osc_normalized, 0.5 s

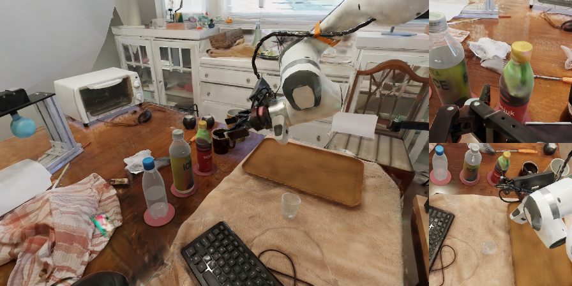R 706 -41 179, 89 21 -39, 24 -97 2, 85. Camera 378 525 532, 45 -72 -53, -85 -52 -2

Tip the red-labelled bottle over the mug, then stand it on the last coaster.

[0.003, -0.003, -0.005, 0.001, -0.011, 0.002, -0.99]
